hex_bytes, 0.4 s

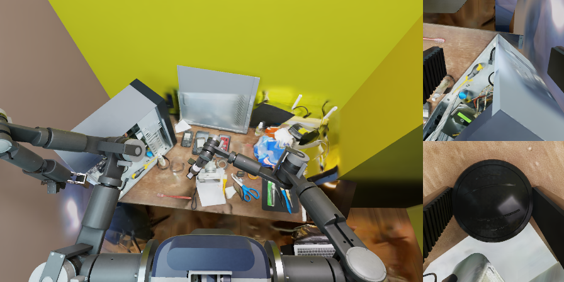R -97 1203 427, -21 96 16, 60 0 80, 60. L -476 807 230, 2 100 -1, -100 2 -1, 75. Camera 1213, 0 89 45, 100 0 0

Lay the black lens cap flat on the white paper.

8147DC7DF8008008003F0800800800800800800000
